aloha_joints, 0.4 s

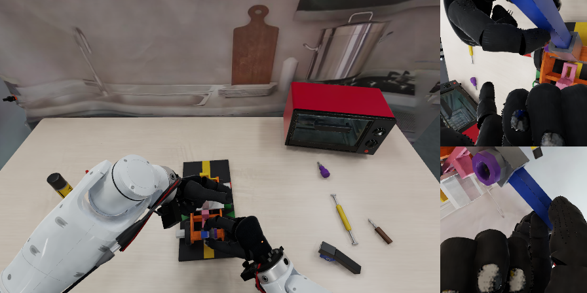R joints -92 -57 40 -90 -47 -17 -51, 318 28 163, -10 99 -2, -93 -10 -35, 9, tips 4 -145 188, 7 -163 181, -4 -127 90, 6 -125 86, 10 -127 69. L joints 72 -60 -56 -114 16 49 -47, 366 -15 205, -39 -88 -26, 61 -3 -79, 59, tips -47 121 192, -38 192 188, -11 134 94, -1 132 79, 10 126 67. Camera 93 -15 699, 68 1 -73, 0 -100 -2
[1.253, -1.052, -0.980, -1.986, 0.278, 0.852, -0.818, 0.65, -0.047, 0.121, 0.192, -0.038, 0.192, 0.188, -0.011, 0.134, 0.094, -0.001, 0.132, 0.079, 0.010, 0.126, 0.067, -1.613, -0.999, 0.691, -1.570, -0.824, -0.300, -0.892, 0.11, 0.004, -0.145, 0.188, 0.007, -0.163, 0.181, -0.004, -0.127, 0.090, 0.006, -0.125, 0.086, 0.010, -0.127, 0.069]

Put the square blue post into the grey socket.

[1.253, -1.052, -0.980, -1.986, 0.278, 0.852, -0.818, 0.67, -0.046, 0.121, 0.192, -0.037, 0.191, 0.188, -0.011, 0.134, 0.094, -0.001, 0.132, 0.079, 0.010, 0.126, 0.067, -1.596, -1.019, 0.685, -1.520, -0.832, -0.318, -0.908, 0.00, 0.003, -0.145, 0.188, 0.007, -0.163, 0.182, -0.004, -0.127, 0.090, 0.006, -0.125, 0.086, 0.010, -0.127, 0.069]
